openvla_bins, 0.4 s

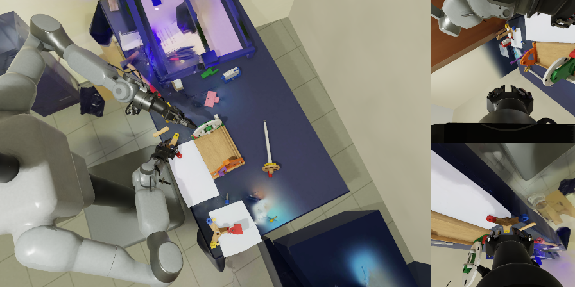R -200 -9 1366, 25 -47 85, -94 -34 8, 42. L -82 -64 1076, 86 51 7, 11 -32 94, 22. Camera 1344, 0 -25 -97

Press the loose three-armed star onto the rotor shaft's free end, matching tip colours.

129 125 133 128 128 128 0 128 128 128 128 128 128 64
